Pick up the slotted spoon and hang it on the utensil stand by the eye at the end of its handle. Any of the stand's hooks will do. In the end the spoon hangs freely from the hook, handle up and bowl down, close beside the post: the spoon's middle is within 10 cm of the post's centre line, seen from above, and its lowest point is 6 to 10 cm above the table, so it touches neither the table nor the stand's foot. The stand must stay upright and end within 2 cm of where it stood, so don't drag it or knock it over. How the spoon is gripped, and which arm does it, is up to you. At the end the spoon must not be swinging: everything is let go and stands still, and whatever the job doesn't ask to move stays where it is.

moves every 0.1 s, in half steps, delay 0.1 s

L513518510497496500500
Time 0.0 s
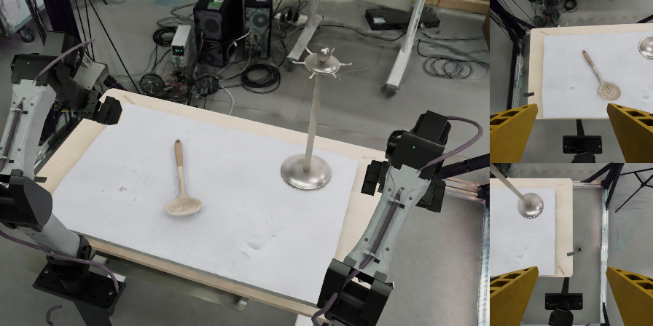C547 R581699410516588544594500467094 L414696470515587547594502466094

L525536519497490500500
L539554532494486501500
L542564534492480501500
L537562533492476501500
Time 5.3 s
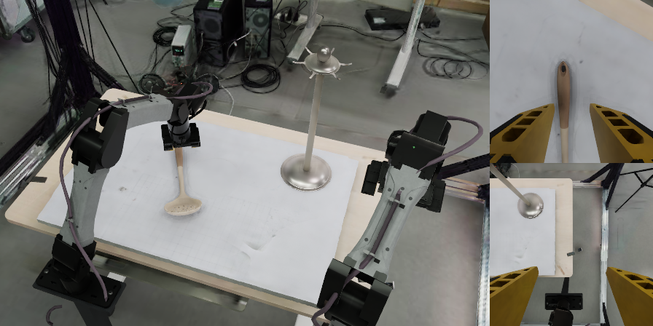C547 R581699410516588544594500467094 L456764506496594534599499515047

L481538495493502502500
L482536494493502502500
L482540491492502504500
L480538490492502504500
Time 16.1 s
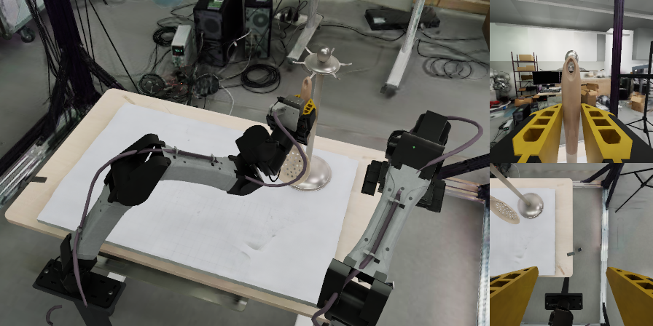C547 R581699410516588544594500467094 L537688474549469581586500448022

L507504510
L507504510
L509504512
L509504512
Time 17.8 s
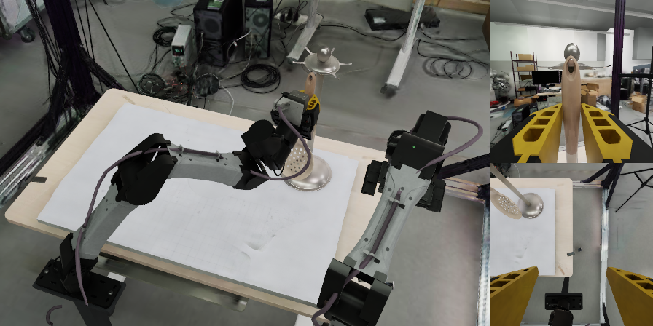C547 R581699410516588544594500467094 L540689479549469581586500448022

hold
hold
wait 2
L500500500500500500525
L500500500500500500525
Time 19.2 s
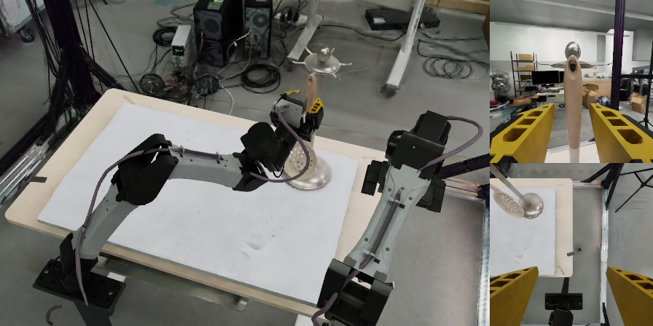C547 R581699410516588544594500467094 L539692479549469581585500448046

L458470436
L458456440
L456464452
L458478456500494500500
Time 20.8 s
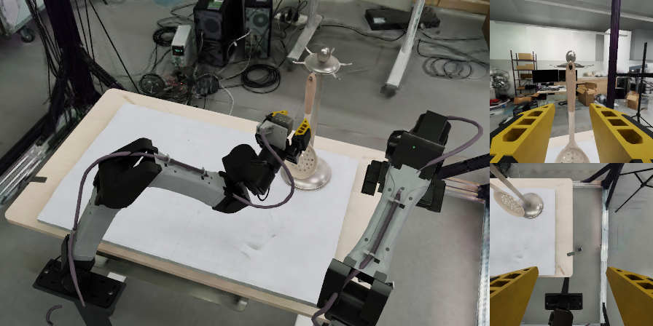C547 R581699410516588544594500467094 L531692463550469581585499447046

L478482486
L478480486
L484480488
L490488493
L497500498
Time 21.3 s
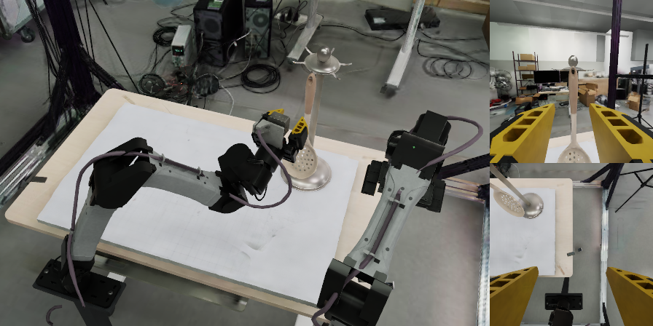C547 R581699410516588544594500467094 L528689461549469581586499448046

L500508500
L502506501
L503504500
hold
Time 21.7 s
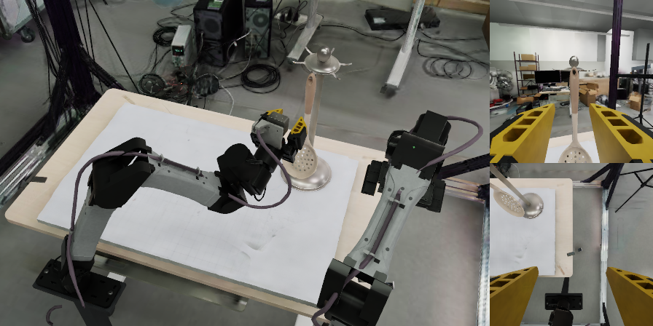C547 R581699410516588544594500467094 L528689461548469582586499449046

hold
hold
hold
hold
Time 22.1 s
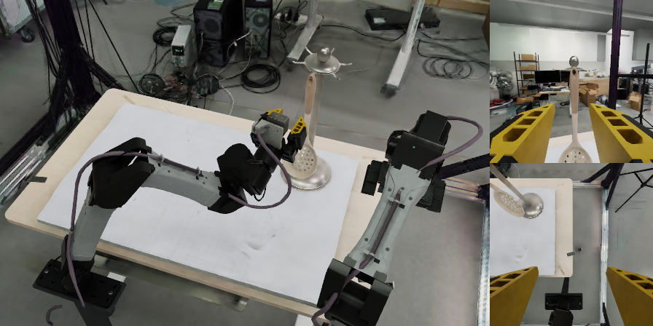C547 R581699410516588544594500467094 L528689461548469582586499449046

hold
hold
hold
hold
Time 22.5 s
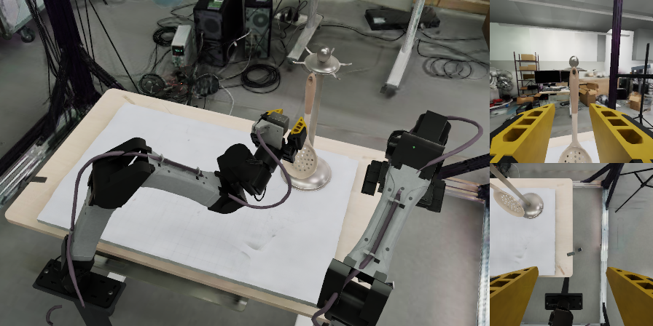C547 R581699410516588544594500467094 L528689461548469582586499449046

hold
hold
hold
hold
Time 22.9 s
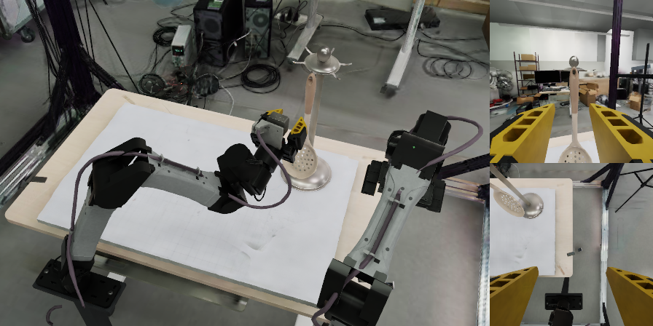C547 R581699410516588544594500467094 L528689461548469582586499449046

done
